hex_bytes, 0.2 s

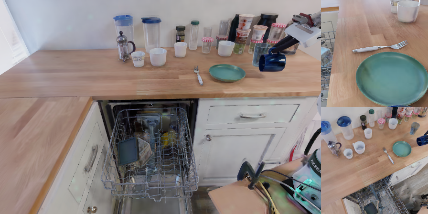R 535 314 851, -77 63 10, 13 1 99, 20. Camera 470, -1 60 80, 100 2 0

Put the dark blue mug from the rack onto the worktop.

6BD84B8697B486781DFFF
